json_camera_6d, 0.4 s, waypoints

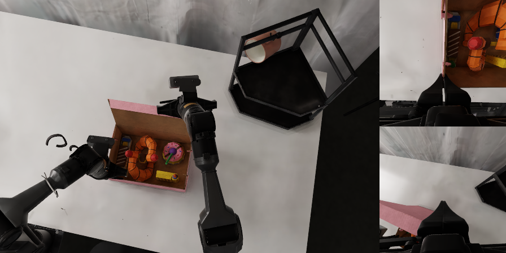R -21 -76 1078, -20 -31 93, 98 -11 18, 0. L -266 146 1184, 1 28 96, 99 15 -5, 5. Camera 1272, 0 -28 -96
{"right": {"position": [-0.021, -0.076, 1.078], "rotation": [-0.046, -0.944, -0.326, 0.978, -0.109, 0.178], "gripper": 0.000}, "left": {"position": [-0.266, 0.146, 1.184], "rotation": [0.156, -0.948, 0.279, 0.988, 0.148, -0.051], "gripper": 0.005}}

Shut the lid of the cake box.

{"right": {"position": [-0.023, -0.062, 1.074], "rotation": [-0.047, -0.943, -0.329, 0.978, -0.111, 0.179], "gripper": 0.000}, "left": {"position": [-0.266, 0.146, 1.184], "rotation": [0.151, -0.948, 0.280, 0.988, 0.140, -0.056], "gripper": 0.000}}
